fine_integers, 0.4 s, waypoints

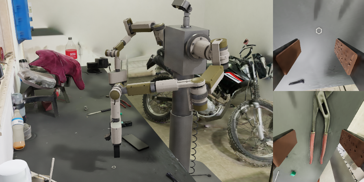R 340 -399 77, 0 1 -100, -96 -27 0, 77. L 597 451 95, 0 -1 -100, -25 -97 1, 62. Camera 934 1681 874, -32 -88 -34, -94 34 0
33976,-39885,7723,-24978,18976,89,7710,59660,45069,9486,31108,-3888,-28,6176

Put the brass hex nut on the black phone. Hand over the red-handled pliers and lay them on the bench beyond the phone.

33422,-40174,6551,-24044,20263,42,7172,61229,45515,6991,31104,-4146,-29,6015
